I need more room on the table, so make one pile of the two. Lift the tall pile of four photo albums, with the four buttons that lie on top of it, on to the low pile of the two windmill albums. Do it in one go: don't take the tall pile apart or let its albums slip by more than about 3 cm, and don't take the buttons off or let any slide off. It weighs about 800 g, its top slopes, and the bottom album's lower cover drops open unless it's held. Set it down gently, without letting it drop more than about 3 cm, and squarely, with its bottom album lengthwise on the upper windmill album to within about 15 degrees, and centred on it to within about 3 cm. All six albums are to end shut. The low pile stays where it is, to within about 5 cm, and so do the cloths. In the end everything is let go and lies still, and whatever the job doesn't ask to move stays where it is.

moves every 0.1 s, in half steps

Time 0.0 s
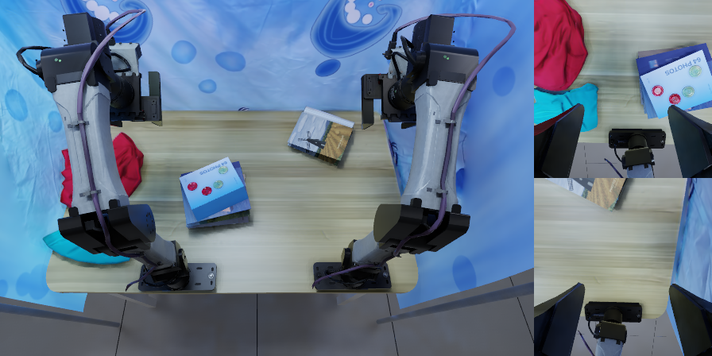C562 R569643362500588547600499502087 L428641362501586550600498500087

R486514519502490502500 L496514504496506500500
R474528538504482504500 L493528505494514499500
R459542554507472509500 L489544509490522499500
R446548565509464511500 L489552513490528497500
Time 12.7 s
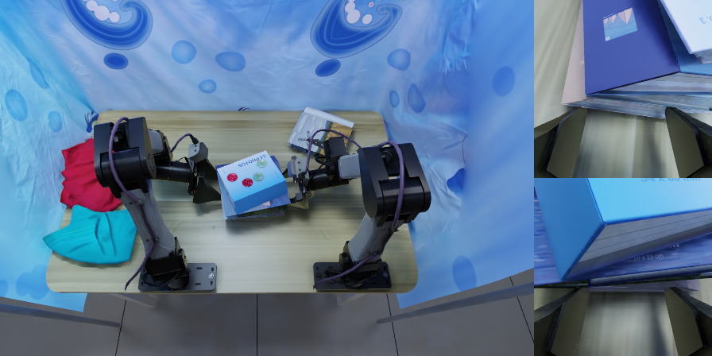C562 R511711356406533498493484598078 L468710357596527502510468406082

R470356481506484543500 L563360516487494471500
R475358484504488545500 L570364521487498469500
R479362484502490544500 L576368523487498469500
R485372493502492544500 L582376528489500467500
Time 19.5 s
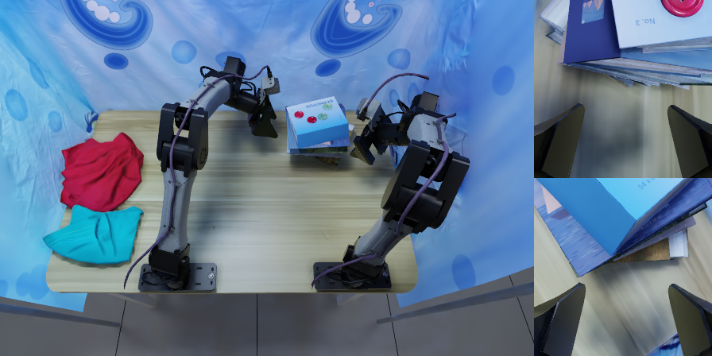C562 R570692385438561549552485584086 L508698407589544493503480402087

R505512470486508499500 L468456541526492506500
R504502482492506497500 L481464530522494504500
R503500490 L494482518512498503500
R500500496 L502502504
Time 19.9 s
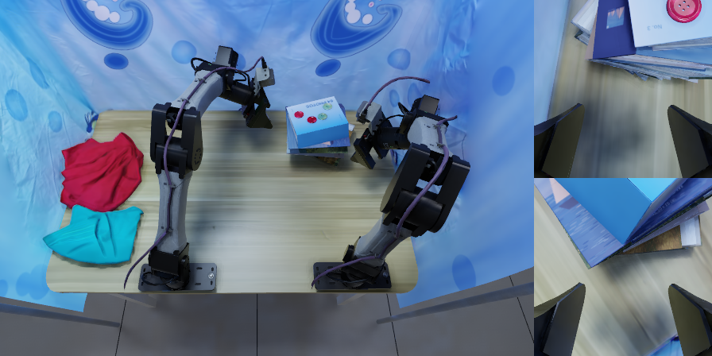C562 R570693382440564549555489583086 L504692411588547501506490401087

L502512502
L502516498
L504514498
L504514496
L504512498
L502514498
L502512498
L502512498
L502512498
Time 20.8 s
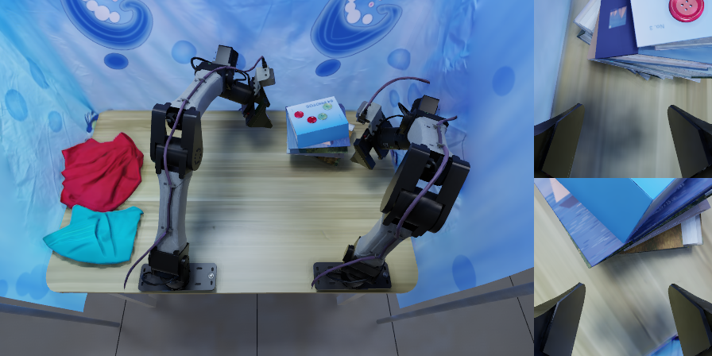C562 R570693382440564548555489583086 L504692411588547501506491401087

L500512500
L500508500
hold
hold
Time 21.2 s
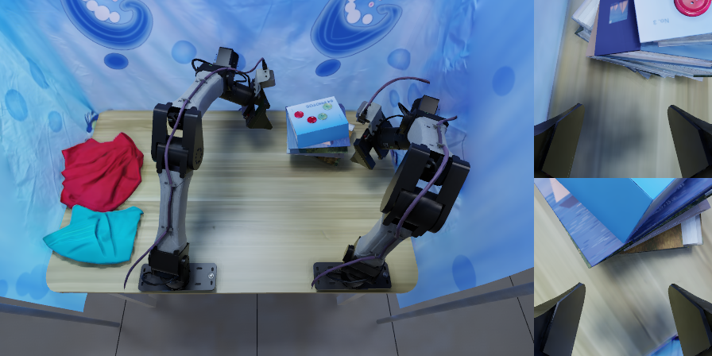C562 R570693382440564548555489583086 L504694411588547501507489401087

L500496498
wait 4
L513500513509500489460
L525500531516500477460
L535508535521500468460
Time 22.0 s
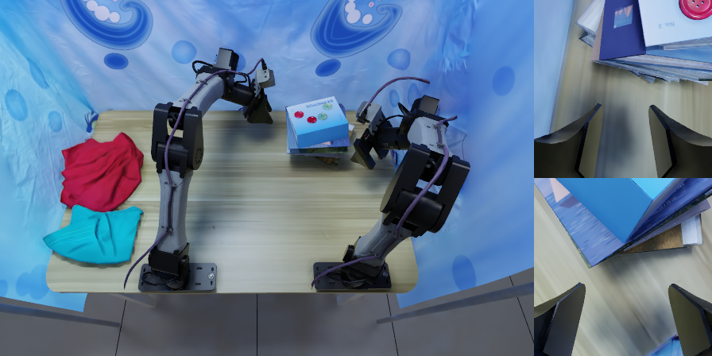C562 R570693382440564548555489583086 L506694413590543502506492401045

L542510540524498462460
L545512534522498460466
L547504533522498460486
L548504525519500466500
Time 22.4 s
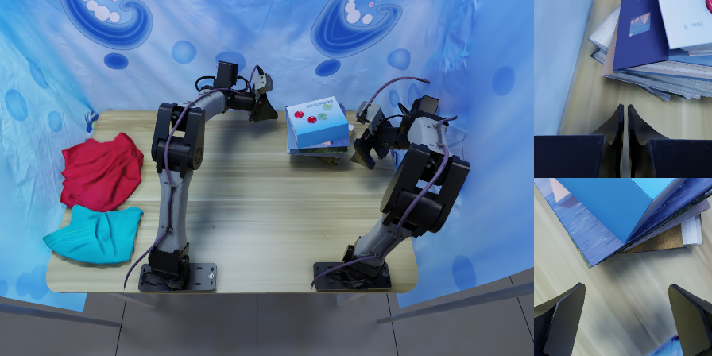C562 R570693382440564548555489583086 L510699417596528507509497400004

L549512515513500473500
L546518502506500484500
L543520496501500492500
L537514495
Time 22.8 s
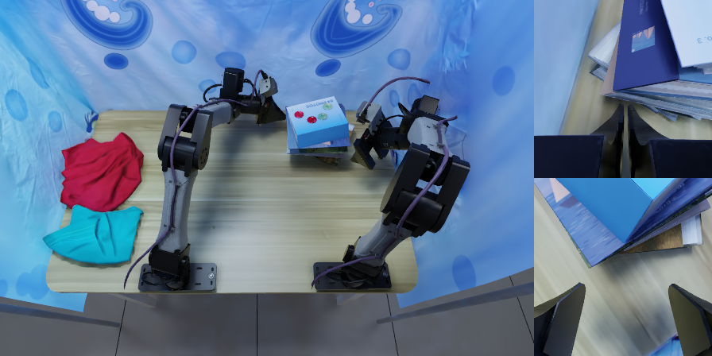C562 R570693382440564548555489583086 L517701417598520507508498400004

L532514497
L526512500502500500500
L520510504
L521506510
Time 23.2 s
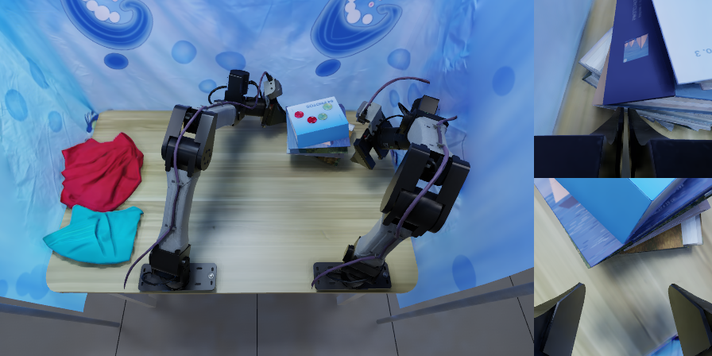C562 R570693382440564548555489583086 L520702416598520505506497400004

L523500516506498501500
L523500514506498501500
L525500512
L529500513
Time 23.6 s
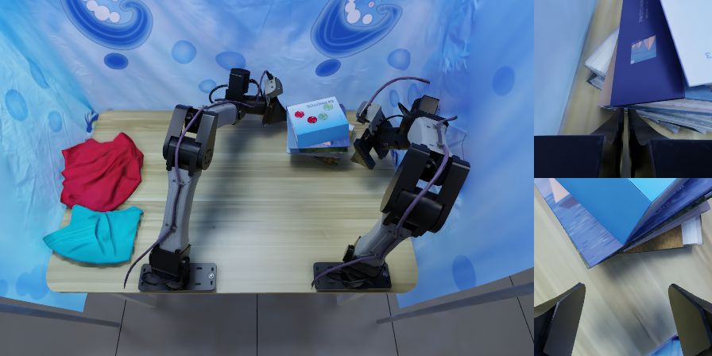C562 R570693382440564548555489583086 L521702418598519506506497400004

L529500513
L529500509
L527498507
L524498504
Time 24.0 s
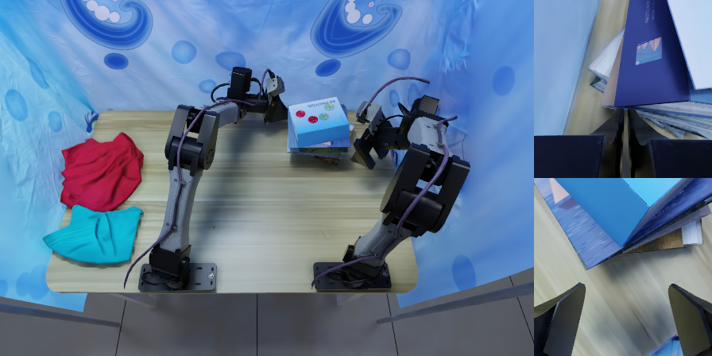C562 R570693382440564548555489583086 L522702419598519506506498400004

L522500504
L522500502
L522500502
L520500502
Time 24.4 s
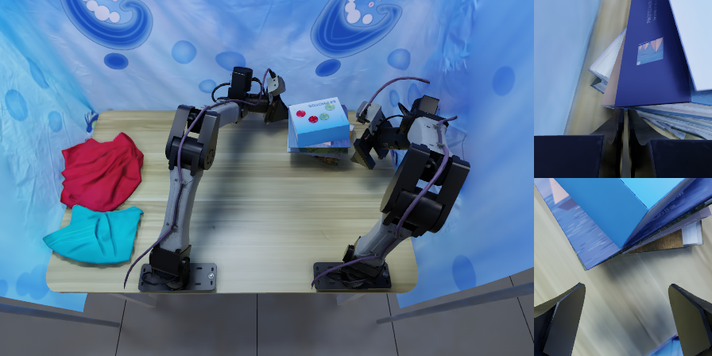C562 R570693382440564548555489583086 L523702420598520506507498400004

L518500502
L514498499
L510498499
L506498499
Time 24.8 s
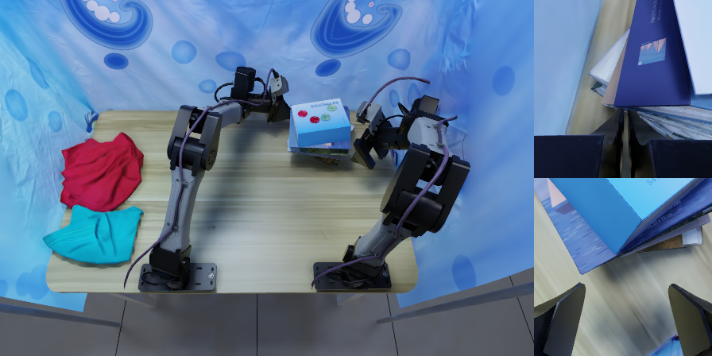C562 R570693382440564548555489583086 L524702420598521507508498400004

hold
hold
hold
hold
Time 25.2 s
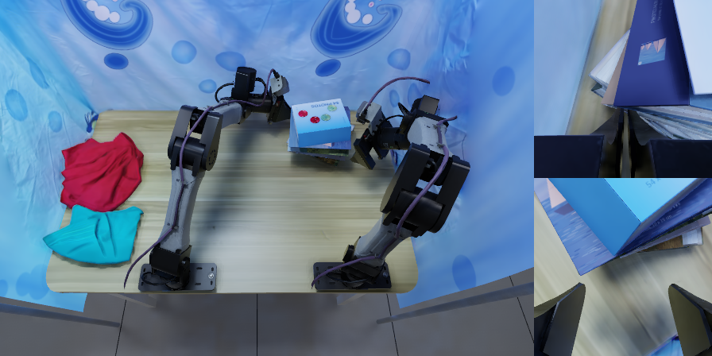C562 R570693382440564548555489583086 L525702420598520507508499400004

R504498496500506500500 L502498500
R509496491500514500500 L506500503
R512492483500520500500 L511500507
R518480482502526498500 L517500510
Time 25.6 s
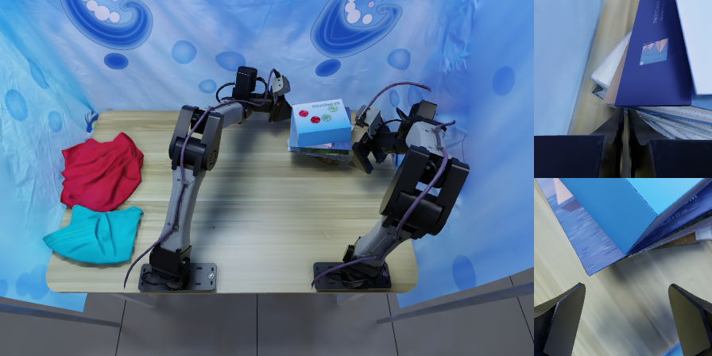C562 R569695379441564549559493581086 L526702421598520507507500400004

R526470482505528494500 L519500510
R528474483503528492500 L521500510
R528480485501526492500 L519500512
R526486484499524492500 L517502512
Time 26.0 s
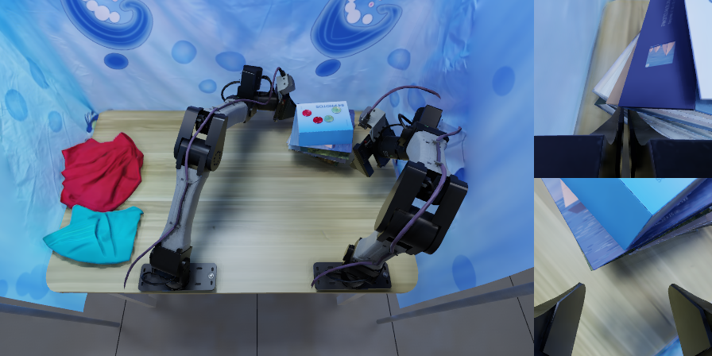C562 R570692375446564555566492575086 L530702422598519506506501400004

R525490490501518492500 L509502509
R523490494501514490500 L501502508
R522492500503510490500 L491502505498496502500
R520492502503508490500 L482502502
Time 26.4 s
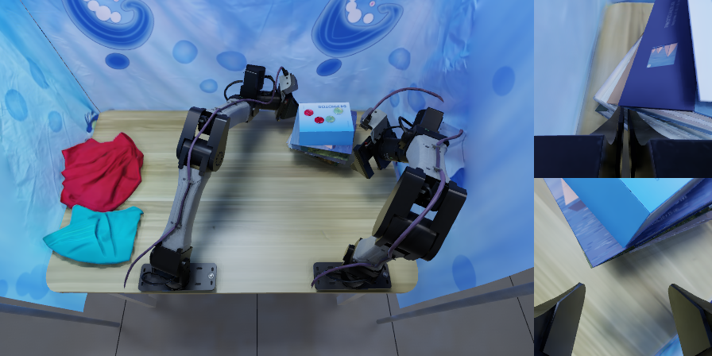C562 R571692374447564556569493572086 L532702423598518505505501400004

R520492502503508490500 L465504493497498506500
R520490502503508490500 L449508485497498510500
R518492502503506492500 L426506471492498519540
R512496503500504496500 L407498459487498527540
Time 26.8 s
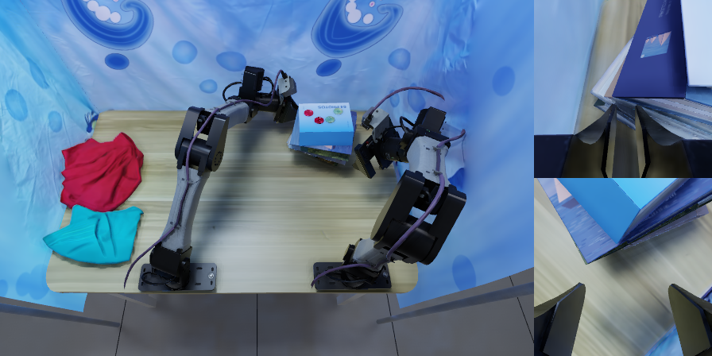C562 R572690374451565558570490570086 L529703421598522504504503400031

R506500503 L404486453483498533540
L406476457483496535540
L415468468487494531538
L423454485496492526519
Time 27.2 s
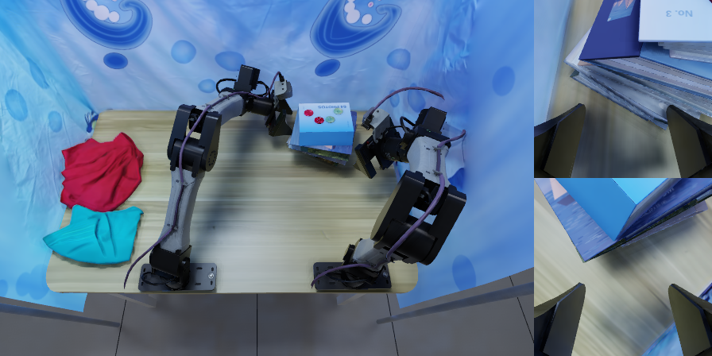C562 R573691374452565558571490570086 L522704414594534499501494400086

L434442496502492520500
L440436502504492516500
L443436507505492513500
L449438511507490509500
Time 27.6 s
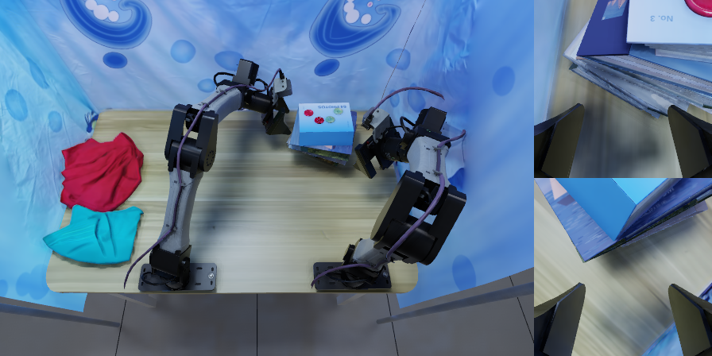C562 R573691374452565558571490570086 L520701413592539499501494400087

L452442514508490505500
L456440516510490503500
L458438516510490501500
L458440518510490501500
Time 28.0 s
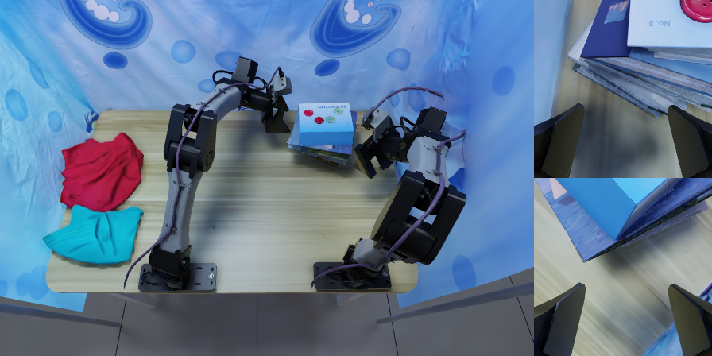C562 R573690374452565558571490570086 L519699413592540500502495400087

L458442516510490501500
L458446516508492503500
L458448516508492503500
L458450516508492503500
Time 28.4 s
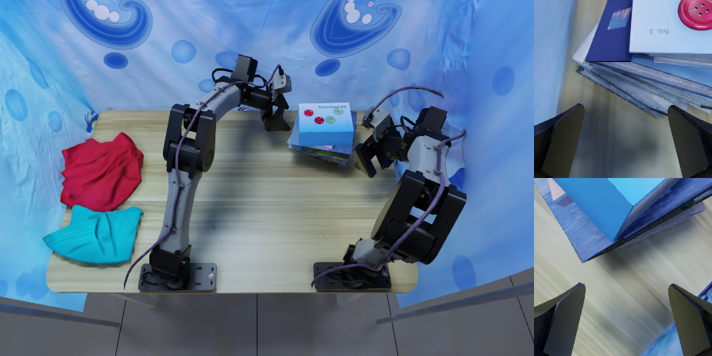C562 R573690374452565559571489570086 L519697414592539501502497400087

L459456512506492503500
L463462509506492503500
L478470504504494502500
L492488495
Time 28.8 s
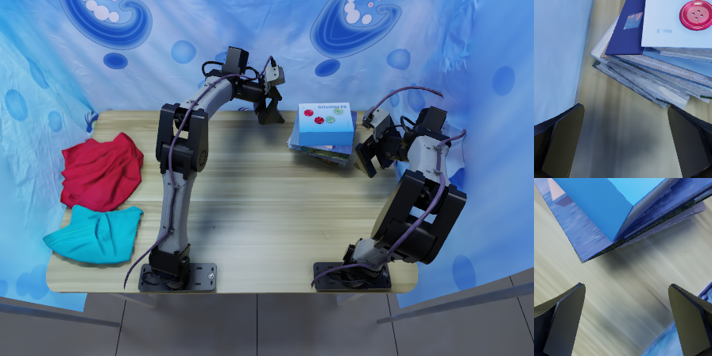C562 R573690374452565558571490570086 L514690417592539506506501400087

L501510492
L503520492
L503520492
L503518494
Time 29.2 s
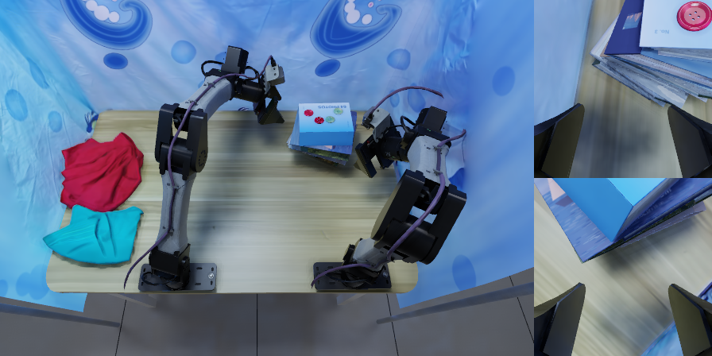C562 R573690374452565558571490570086 L513691416591540506507500400087

L502514496
L502510498
L502508500
L500508502
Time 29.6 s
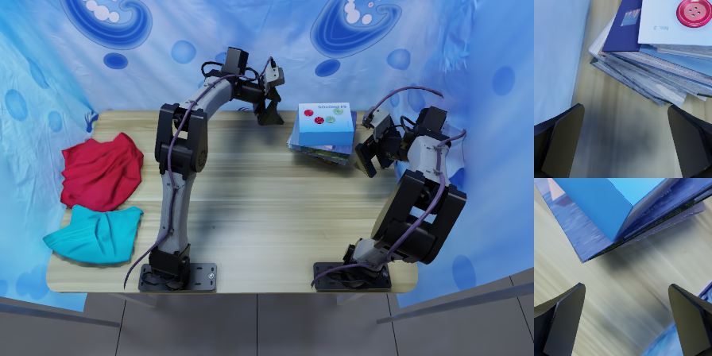C562 R573690374452565558571490570086 L513691416591541506507500400087

L502506502
L502506502
L502506502
L500506502
L500506502
L500506502
L502504502
L502504500
L502504502
L500504502
L500504502
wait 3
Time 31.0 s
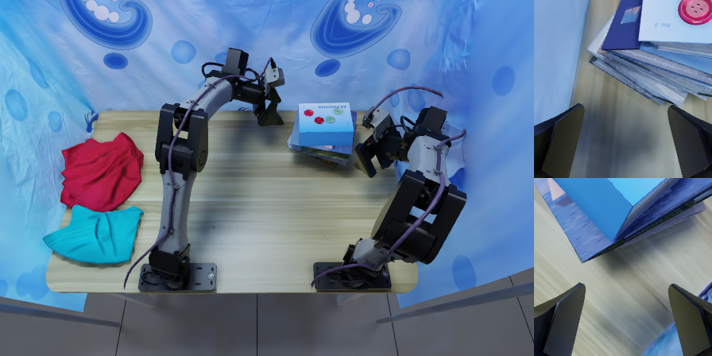C562 R573690374452565558571490570086 L513692416591541506507499400087

hold
hold
hold
hold
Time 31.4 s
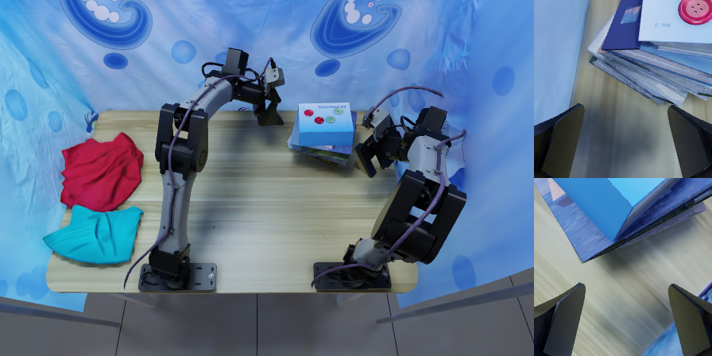C562 R573690374452565558571490570086 L513692416591541506507499400087

hold
hold
